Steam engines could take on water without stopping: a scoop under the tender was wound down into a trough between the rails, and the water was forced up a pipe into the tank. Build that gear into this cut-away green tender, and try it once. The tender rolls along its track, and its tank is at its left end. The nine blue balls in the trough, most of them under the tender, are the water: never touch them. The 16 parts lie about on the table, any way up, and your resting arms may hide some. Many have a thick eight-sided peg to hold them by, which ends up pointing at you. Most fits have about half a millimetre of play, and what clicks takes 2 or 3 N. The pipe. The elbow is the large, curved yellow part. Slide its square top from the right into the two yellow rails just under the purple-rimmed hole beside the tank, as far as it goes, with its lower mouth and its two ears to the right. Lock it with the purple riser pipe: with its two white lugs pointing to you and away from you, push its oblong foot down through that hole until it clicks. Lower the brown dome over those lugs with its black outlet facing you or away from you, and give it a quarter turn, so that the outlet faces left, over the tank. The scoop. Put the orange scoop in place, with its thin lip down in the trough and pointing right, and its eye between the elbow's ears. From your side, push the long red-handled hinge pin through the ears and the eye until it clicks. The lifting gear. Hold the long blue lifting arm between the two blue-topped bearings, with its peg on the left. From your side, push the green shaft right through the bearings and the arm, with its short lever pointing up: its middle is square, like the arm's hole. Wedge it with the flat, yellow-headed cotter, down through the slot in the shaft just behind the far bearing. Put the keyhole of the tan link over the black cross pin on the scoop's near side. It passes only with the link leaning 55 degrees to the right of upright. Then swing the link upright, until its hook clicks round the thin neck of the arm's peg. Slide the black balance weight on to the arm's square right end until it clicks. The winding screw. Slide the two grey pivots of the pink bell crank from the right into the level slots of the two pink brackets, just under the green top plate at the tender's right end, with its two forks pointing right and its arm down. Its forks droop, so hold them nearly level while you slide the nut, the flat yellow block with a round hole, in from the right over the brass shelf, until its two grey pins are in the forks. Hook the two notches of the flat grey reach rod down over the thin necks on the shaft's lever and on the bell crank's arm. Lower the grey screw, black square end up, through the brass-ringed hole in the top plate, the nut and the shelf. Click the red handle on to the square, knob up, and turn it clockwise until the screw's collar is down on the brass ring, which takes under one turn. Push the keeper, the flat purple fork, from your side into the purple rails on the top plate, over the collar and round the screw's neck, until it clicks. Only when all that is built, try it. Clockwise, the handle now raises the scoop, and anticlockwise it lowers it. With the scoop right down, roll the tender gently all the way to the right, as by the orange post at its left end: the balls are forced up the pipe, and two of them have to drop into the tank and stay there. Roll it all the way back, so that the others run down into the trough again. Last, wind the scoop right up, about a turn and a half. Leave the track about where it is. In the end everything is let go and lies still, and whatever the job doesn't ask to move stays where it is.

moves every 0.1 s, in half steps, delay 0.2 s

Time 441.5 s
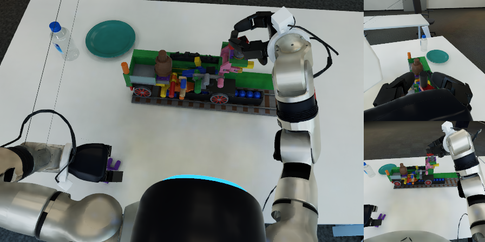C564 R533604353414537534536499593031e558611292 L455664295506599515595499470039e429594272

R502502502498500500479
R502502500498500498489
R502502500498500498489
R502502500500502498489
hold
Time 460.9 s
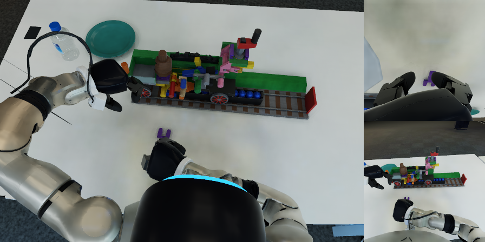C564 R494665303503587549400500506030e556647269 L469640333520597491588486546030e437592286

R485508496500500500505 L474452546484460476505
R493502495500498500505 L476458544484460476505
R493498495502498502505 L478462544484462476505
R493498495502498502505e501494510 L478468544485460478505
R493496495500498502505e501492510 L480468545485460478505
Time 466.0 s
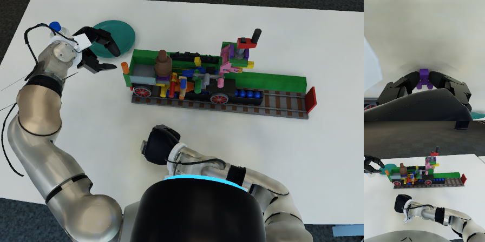C564 R491672316503587550400500507014e552644276 L461632358571571493511498599031e444598295

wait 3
R500486500
R502470500
R513448504
R523434507
R540416512
R550404513500502502490
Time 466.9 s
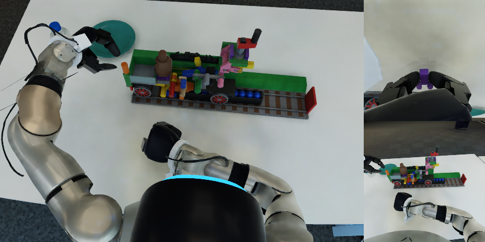C564 R494665317504587550400501508014e555641278 L461632358571571493511498599031e444598295

R559396516
R563396515
R565402517
R565408517499502504490
R561416517
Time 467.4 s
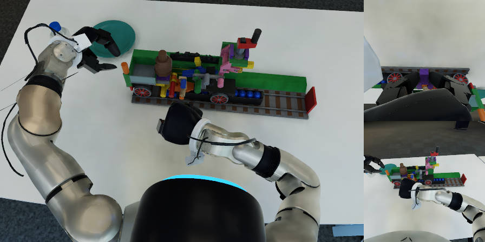C564 R507644321505586550400501508014e566630281 L461632358571571493511498599031e444598295

R561422517
R566428521
R568430522499504504490
R574432524499504504490
R581434527499504506490
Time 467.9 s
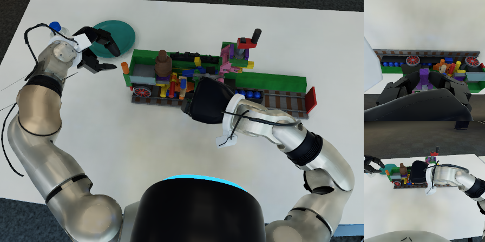C564 R522627324506586550400501509014e574618279 L461632358571571493511498599031e444598295

R567452527499502506490
R548472523499502506490
R533484517
R529486516
R520486513e498500502
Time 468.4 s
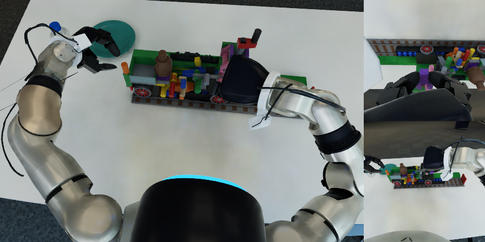C564 R533620328505587549400500509014e578611277 L461632358571571493511498599031e444598295

R514488514
R513492518502506502490
R513498520
R511496523
R509496521
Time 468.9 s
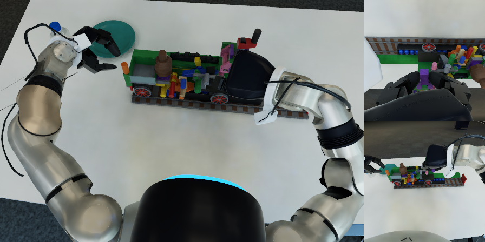C564 R535620331505587549400500510014e577611278 L461632358571571493511498599031e444598295

R508496515
R509494509
R507492505
R507492505
R507492507
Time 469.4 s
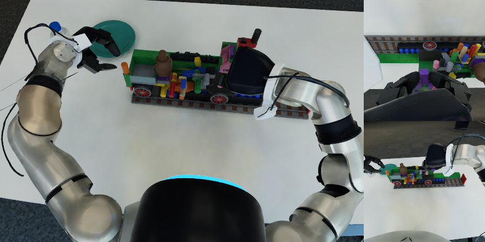C564 R536620333505587549401500510014e576611279 L461632358571571493511498599031e444598295

R507492505
R507492505
R502494502
R502496502
hold
hold
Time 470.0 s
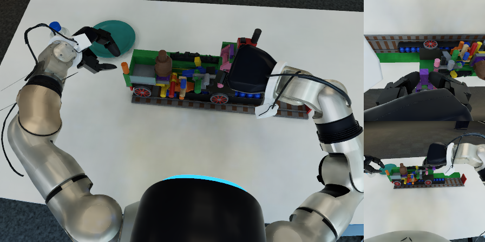C564 R536620333505587549401499512014e576610279 L461632358571571493511498599031e444598295

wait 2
R501500506500502500490
R502500512498504500490
R502502514498506500490
R500504512
R500504512
R501502510
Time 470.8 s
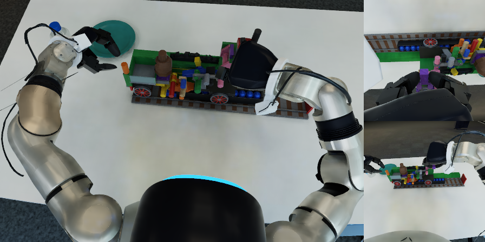C564 R537619335505587549401498514014e575610280 L461632358571571493511498599031e444598295

R501504508
R498504502
R498504500
hold
hold
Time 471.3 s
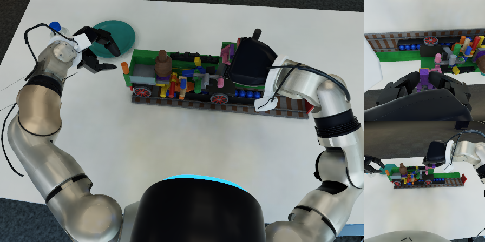C564 R537619337506587548401498515014e575610281 L461632358571571493511498599031e444598295

hold
hold
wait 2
R499500504
R499500506498500498490
R501500508
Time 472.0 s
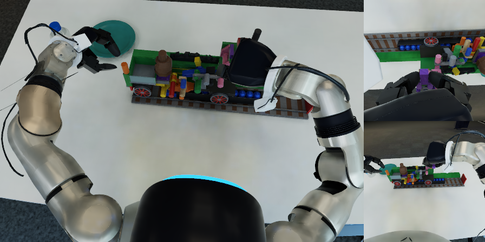C564 R537619337506587548401499514014e574610281 L461632358571571493511498599031e444598295

R503502510
R505504507
R503502508
R503500506
R503500504
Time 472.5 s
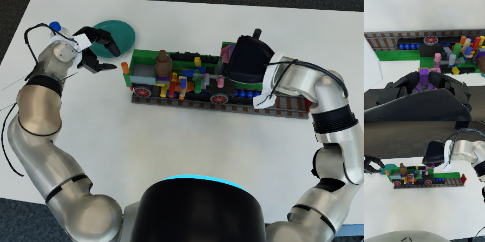C564 R537619338507588548401500514014e573609282 L461632358571571493511498599031e444598295

R503500504
R505500503
R505498503
R504498501
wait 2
R504500501
R503498508
R502498514
R500498512
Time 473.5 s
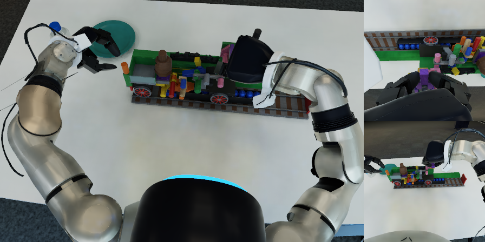C564 R537620339507588547401500514014e573608283 L461632358571571493511498599031e444598295

R497502510
R498502512
R498502514
R500500500
R500500500500500500490
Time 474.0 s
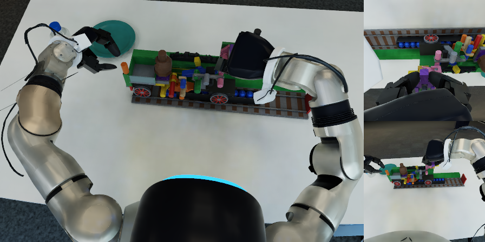C564 R537620341506588547401500512014e572607284 L461632358571571493511498599031e444598295

hold
hold
hold
hold
R499500504502500500490
